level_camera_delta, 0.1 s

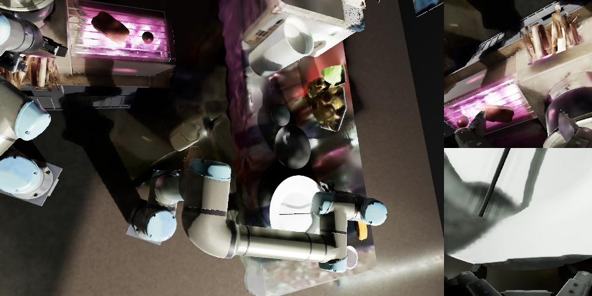R 846 835 23, 34 92 18, -46 0 89, 88. L -162 857 454, 16 87 46, -94 0 33, 88. Camera 1276, 41 89 19, 91 -42 0

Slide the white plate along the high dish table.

R497501499500501500499
